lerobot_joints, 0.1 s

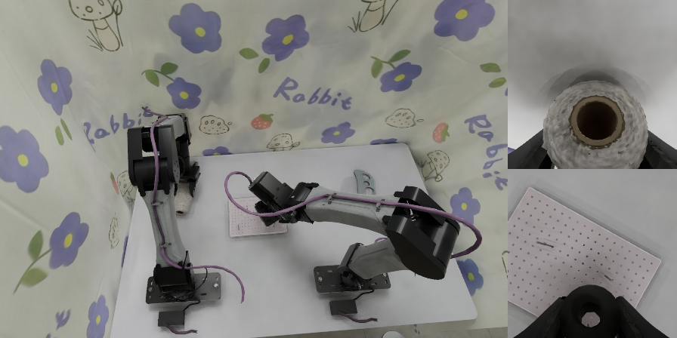R joints 52 78 39 -26 11 19, 206 -14 89, 41 21 -89, 51 -86 3, 32. L joints 2 129 88 -77 -4 8, 298 252 29, -47 6 -88, -13 -99 0, 51. Camera -149 37 898, 52 -2 -86, -6 -100 -1
{"right_j1.pos": 52.4, "right_j2.pos": 78.0, "right_j3.pos": 39.3, "right_j4.pos": -25.8, "right_j5.pos": 11.4, "right_j6.pos": 18.7, "right_grip.pos": 36, "left_j1.pos": 1.8, "left_j2.pos": 129.4, "left_j3.pos": 88.5, "left_j4.pos": -77.1, "left_j5.pos": -4.4, "left_j6.pos": 8.4, "left_grip.pos": 57}

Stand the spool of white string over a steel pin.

{"right_j1.pos": 61.2, "right_j2.pos": 75.5, "right_j3.pos": 36.6, "right_j4.pos": -12.9, "right_j5.pos": 22.9, "right_j6.pos": 27.8, "right_grip.pos": 29, "left_j1.pos": 1.8, "left_j2.pos": 129.4, "left_j3.pos": 88.5, "left_j4.pos": -77.2, "left_j5.pos": -4.4, "left_j6.pos": 8.4, "left_grip.pos": 51}
